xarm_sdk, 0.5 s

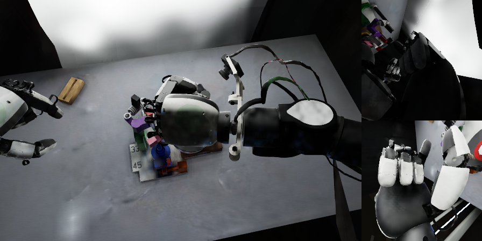R 462 -10 242, 48 21 -85, 4 -98 -22, 27, tips 43 100 69, 46 47 73, 27 74 4, 40 74 -9, 51 73 -27. L 449 243 210, -11 -81 -58, 89 -34 31, 41, tips 34 -106 71, 35 -39 73, 12 -75 5, 24 -77 -10, 38 -77 -26. Camera 224 18 640, 42 -7 -90, -16 -99 0
right.set_servo_cartesian([461.8, -10.1, 241.7, -165.8, -28.3, -4.5])
right.set_gripper_position(238)
right.move_thumb(43.1, 100.1, 68.6)
right.move_index(45.6, 47.5, 73.3)
right.move_middle(26.8, 74.3, 4.5)
right.move_ring(40.2, 74.3, -9.0)
right.move_little(51.4, 72.9, -27.0)
left.set_servo_cartesian([449.3, 242.6, 209.6, 151.3, 49.0, 46.5])
left.set_gripper_position(363)
left.move_thumb(34.2, -105.6, 71.0)
left.move_index(35.0, -39.1, 72.6)
left.move_middle(12.3, -74.6, 4.9)
left.move_ring(24.2, -76.5, -9.6)
left.move_little(38.1, -77.5, -25.8)

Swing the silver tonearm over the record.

right.set_servo_cartesian([509.6, -80.5, 226.8, -171.3, -24.1, 9.4])
right.set_gripper_position(351)
right.move_thumb(43.0, 102.0, 69.0)
right.move_index(45.6, 45.7, 73.8)
left.set_servo_cartesian([416.7, 303.6, 195.1, 159.3, 39.7, 43.2])
left.set_gripper_position(348)
left.move_thumb(34.2, -105.4, 71.0)
